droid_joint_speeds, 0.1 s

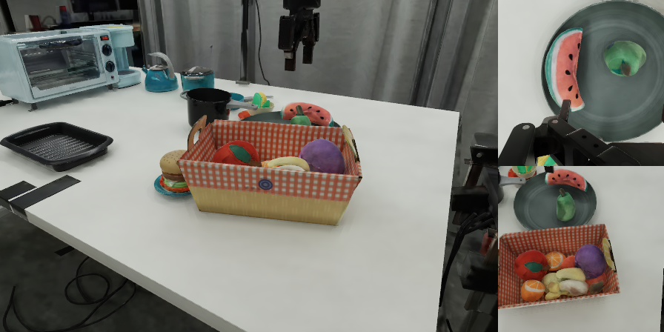R joints -10 22 -9 -116 5 136 -14, 562 -189 172, -2 1 -100, 14 99 1, 87. Camera 374 513 316, 35 -81 -47, -92 -40 -1

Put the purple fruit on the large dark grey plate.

[0.14, -0.13, 0.05, -0.18, -0.07, -0.03, 0.07, 0.00]
